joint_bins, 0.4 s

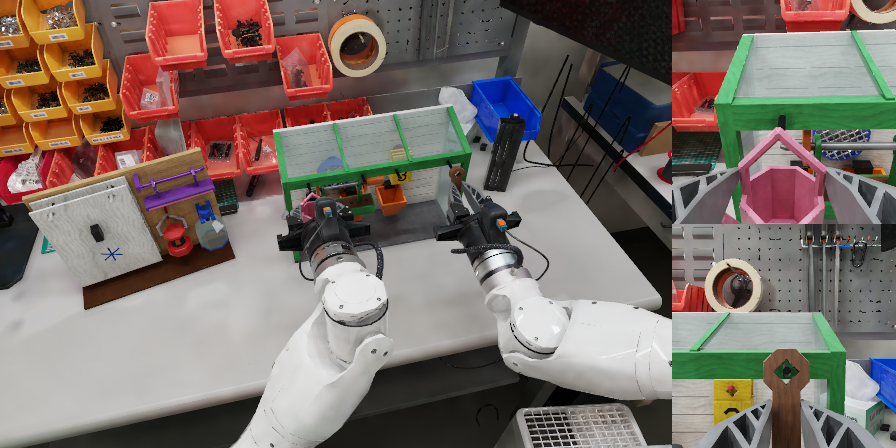R joints 27 -24 -57 -117 78 -39 -44, 594 -240 199, 99 12 11, 12 -99 0, 15. L joints 60 -95 -49 -111 -41 51 78, 570 21 204, 96 14 -25, 14 -99 -3, 45. Camera -8 10 774, 69 -3 -73, -8 -100 -3

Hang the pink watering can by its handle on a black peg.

127 129 129 128 128 129 128 0 128 128 128 128 128 128 128 0
